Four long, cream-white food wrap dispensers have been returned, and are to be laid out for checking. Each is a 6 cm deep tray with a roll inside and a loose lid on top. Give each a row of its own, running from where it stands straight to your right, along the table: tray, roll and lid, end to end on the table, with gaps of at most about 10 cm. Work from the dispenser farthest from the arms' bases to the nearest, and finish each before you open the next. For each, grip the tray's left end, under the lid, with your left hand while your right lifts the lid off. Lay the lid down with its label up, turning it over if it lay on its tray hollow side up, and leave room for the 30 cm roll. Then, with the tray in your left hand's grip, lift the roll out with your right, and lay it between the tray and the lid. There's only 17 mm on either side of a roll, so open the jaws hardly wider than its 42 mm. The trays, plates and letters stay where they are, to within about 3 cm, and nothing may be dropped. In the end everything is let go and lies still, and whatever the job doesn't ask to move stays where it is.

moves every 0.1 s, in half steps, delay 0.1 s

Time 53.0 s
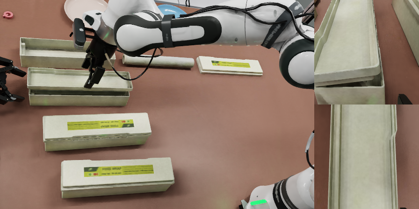C554 R507700399476594477481519596089e623592366 L466712388584552514517500401089e348610311

R491502508 L508514516501494494500
R493504504 L509512515501494494500
R497506502 L511512514501496494500
R497508499 L512508511
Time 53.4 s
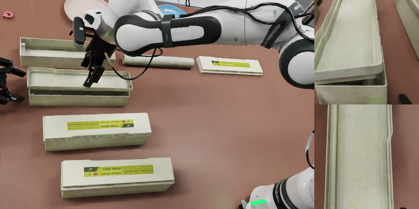C554 R506700400474594478481517597089e623592366 L466713389584551516519500402089e348612311

R499506498 L510506508
R499506498 L506502506
hold
hold
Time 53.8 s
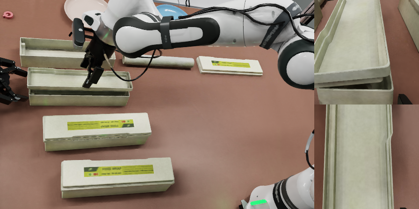C554 R506701400474594478481517597089e622593366 L468714391586549517520499402089e348616312

L496500498
R500500500 L495500496
R500502500 L497500495
L497500495
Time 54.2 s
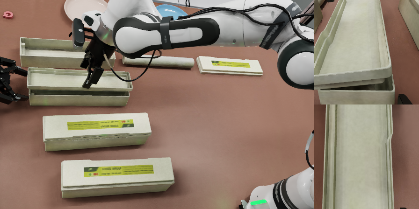C554 R506701400474594478481517597089e622593366 L468714391586549517519500402089e348616312

L497502495
R499504498 L498502497
R499504498 L498502497
R499504498 L498502497
L500502496
R498502501 L500502496
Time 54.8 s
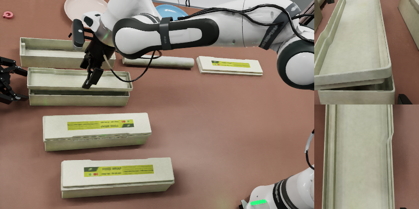C554 R506702399474594478481517597089e622593366 L468714391586549517519501402089e348616312

R497506499 L502506496
R497510499 L506508499
R496512498 L509508499
R493514497 L513508502
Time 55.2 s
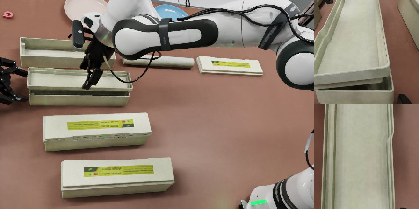C554 R505703399474594478481517597089e622594366 L469714390585549517519501402089e348616313

R494510499 L514508503
R496506500 L513508506
R498504501 L514508508
L512508509
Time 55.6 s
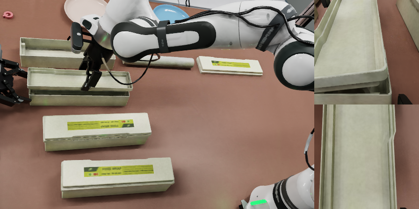C554 R505705399474594478481517597089e621594367 L470715390585550516518501402089e349616315

L511506510
L508504509
L505504508
L505502508
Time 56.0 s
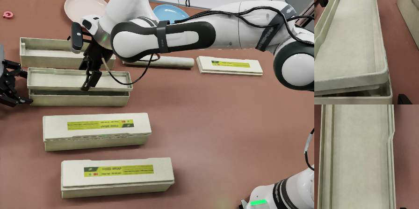C554 R505705399474594478481517597089e621595367 L472716390585551516518501402089e350616316

L505502508
L505502508
L506500506
L506500506
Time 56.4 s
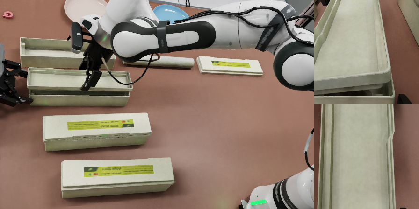C554 R505705399474594478481517597089e621595367 L471716391584551516519500402089e350617316

L507500503
L506500501
L506498501
L504498502
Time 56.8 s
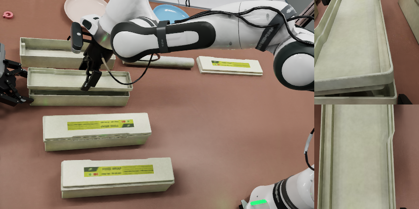C554 R505705399474594478481517597089e621595367 L472716391584551516519500402089e351617316

hold
hold
hold
hold
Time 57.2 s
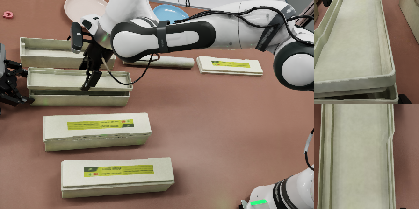C554 R505705399474594478481517597089e621595367 L472717391585550516519499402089e350618317

hold
hold
hold
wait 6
L501498497
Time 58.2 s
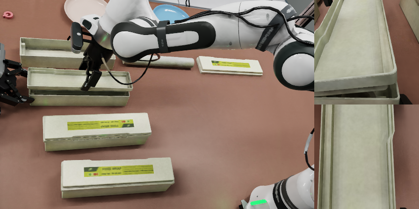C554 R505705399474594478481517597089e621595367 L472717392585550517519500402089e350618316

L501498497
L501498497
L501498497
R499500498500500500460 L501498497500500500460
R499500498500500500460 L501498497500500500460
R499500498500500500460 L500500496500500500460
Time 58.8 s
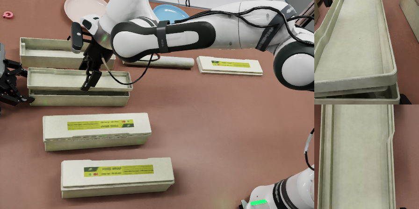C554 R505705399474594478481517597084e621595367 L472716392585550517519500402084e350618316

R499500498500500500460 L500500496498500501460
R499500498500500500460 L500500496498500501460
R499500498500500500460 L500500496498500501460
L500500496
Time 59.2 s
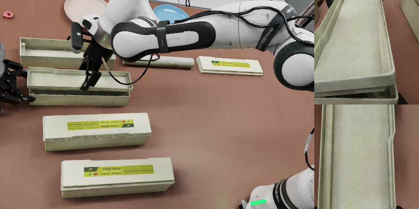C554 R505705399474594478481517597080e621595367 L472716391585550517519500402081e350618316

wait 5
R503486501
R506470501
R507456503
R511446503
R514444500
R521446496
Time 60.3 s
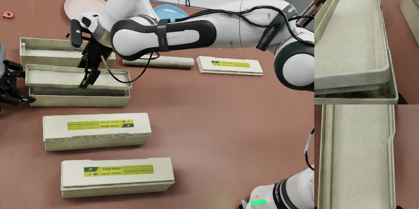C554 R503701400473594479481516597080e621594366 L472716391585550517519500402081e350618316

R523456495
R524462492
R524466492
R525464491
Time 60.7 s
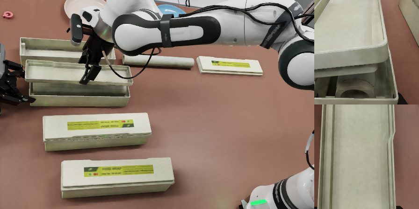C554 R503698400473594480481515597080e622592366 L472716391585550517519500402081e350618316

R525462491
R525460491
R525466491
R524472490
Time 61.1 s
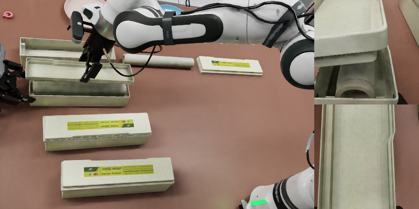C554 R504695401473594480481515597080e623591365 L472716391585550517519500402081e350618316

R523478488
R523480488
R521482489
R518486491
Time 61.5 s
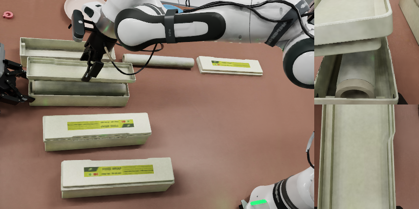C554 R505694400474594479481516597080e623590365 L472716391585550517519500402081e350617316

R511490491
R503496493
hold
R496504500
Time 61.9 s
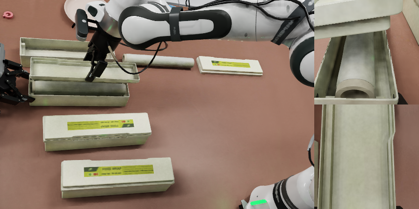C554 R507692399474594479482517597080e625587365 L472716391585550517519500402081e350617316

R495504503
R493504504
R493504504
R493504504
R493504504
R493504504
R493504504
R493504504
R493504504
R493504504
R493502504
R495502503
R497500502
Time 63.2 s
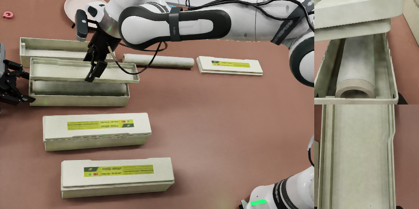C554 R507692399474594478482517597080e625587365 L472716391585550516519499402081e350617316

hold
hold
hold
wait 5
R506486501503500501490 L500500500502500499514
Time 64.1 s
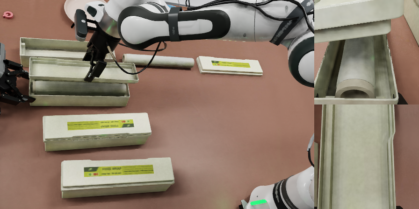C554 R507692399474594478481517597080e625588365 L472716391585550516519499402081e350617316

R512474500507500500490 L500500500502500499509
R520452497513500502490 L498500501502500499509
R530434495517498501490 L498500501502500499506
R541420491521498499490 L476486496
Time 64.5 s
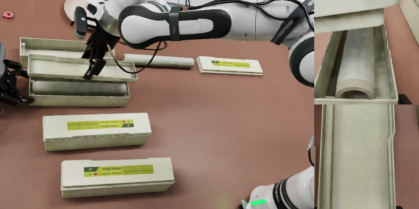C554 R505689400471594481481514597080e626585363 L472716391585550516519499402089e350617316

R554416488524498497490 L455474492
R557426490524498497490 L436458488
R560438494523500495490 L424442484502500496500
R556464498517502494490 L440420479504500488500
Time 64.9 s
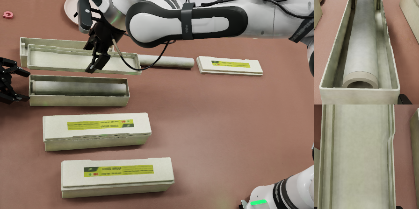C554 R507677399469594489479505598080e629577359 L466714392585549517520499402089e347616311

R548484501512502493490 L461408475506500480500
R540498504507504493490 L491400477506500472500
R534504505506504494490 L511398484509500466500
R530502507507504496490 L525392494511498460500
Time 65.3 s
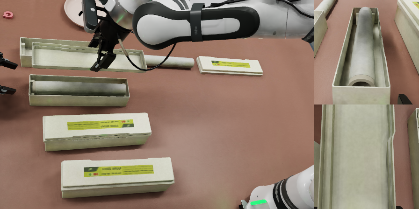C554 R509674398470595491479503598080e631573356 L460704390589543516518498402089e342614302

R528500506507504496490 L533386503512496455500
R525498503507502496490 L534384509513492452500
R518494498 L529386513513492452500
R511492495 L522402512511492458500
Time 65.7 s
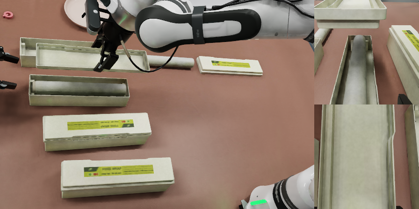C554 R512675399471596494480500598080e632572355 L464691388595527515516498401089e338619295

R502494496 L517410513512492462500
L513418513510492468500
R496502500 L510422513510492470500
R496504500 L507428512509492473500
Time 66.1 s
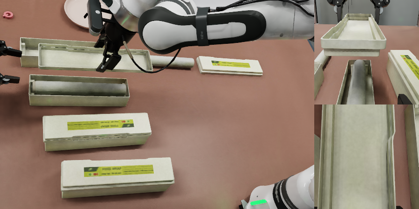C554 R513674399472596495480499598080e633571354 L466684388597516516516498401089e336626292

R495504503 L505440511508492479500e492534479
R494504501 L504444510508492479500e493528481
R494504501 L503448508507492481500
R494504501 L503450508507494484500
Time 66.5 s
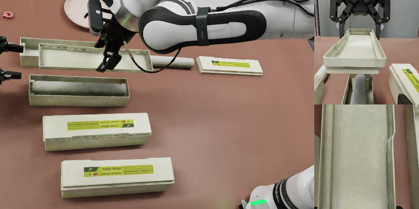C554 R514674399472596495480500598080e634571354 L467679389598509517517498402089e336629291

R494504501 L503450508507494484500
R494504501 L500450507507494484500
R494504501 L500456507507494484500e494526483
R494504501 L498460508505492485500e494526483
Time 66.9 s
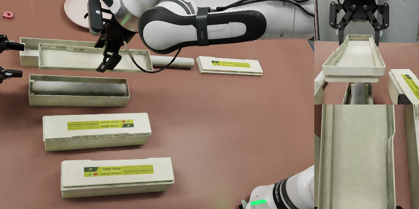C554 R513674399472596495480500598080e633571354 L468676389598506517517498401089e336629291

R494502501 L496464509506492487500
R494500501 L496468509505494490500
R497498502 L495468508506494491500
R497498502 L495470508506494491500
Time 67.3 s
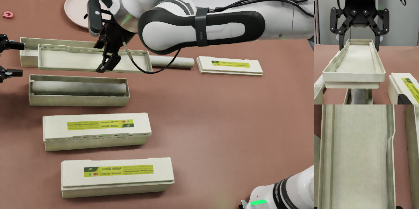C554 R513675399471596494480500598080e633571355 L468675389598504517517499402089e336629291

L495472508504494491500
L498480504503496493500
L500488500501496494500
L502496499
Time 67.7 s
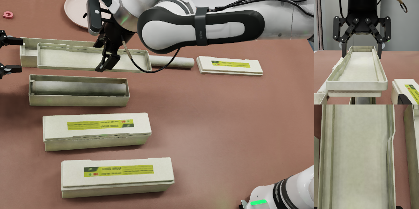C554 R513675399471596494480500598080e633571355 L467672390598501519519500402089e335631290

hold
L503506501
L501508502
L501508502
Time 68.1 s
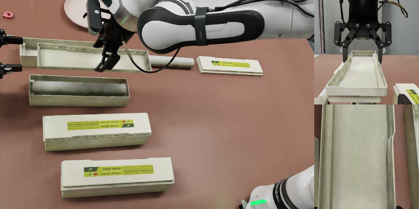C554 R513675399471596494480500598080e633571355 L467671390598498520520500402089e335633289

L500508500
L502508499
L502506499
L502506499
L502506499
L502506499
L502506499
L500506500
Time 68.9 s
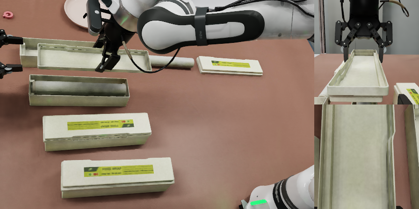C554 R513675399471596494480500598080e633571355 L467671390598499520520500402089e335633289

L499506498
L497506499
L497506499
L513508502
L528512506
L541514510
L550512512
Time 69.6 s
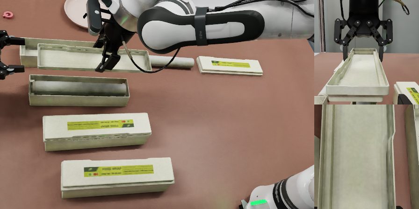C554 R513675399471596494480500598080e633571355 L470673390598501520520500402089e336633291

L538506512e515502543
L522502512e512498530
L508496514501500494500
L498496513
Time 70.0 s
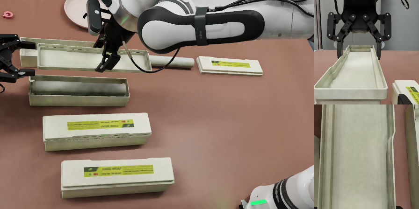C554 R513675399471596494480500598080e633571355 L475674390598501519519500402089e338633296

L495496510
L497494507
L499494506
L501494502e505478511
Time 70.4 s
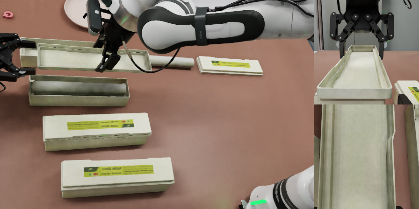C554 R513675399471596494480500598080e633571355 L475674391598501520520500402089e338633297

L502496503e505476511
hold
hold
L502498499
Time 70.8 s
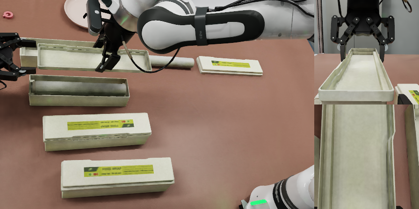C554 R513675399471596494480500598080e633571355 L475674392598499519519500402089e338631298

hold
L502498499e503482505
Le503484505
hold
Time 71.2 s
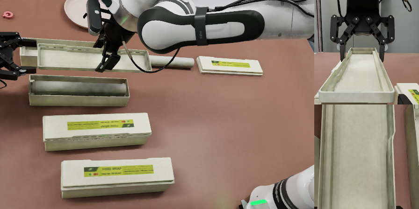C554 R513675399471596494480500598080e633571355 L476673392598499519519500402089e339629299

hold
L503500501
hold
hold
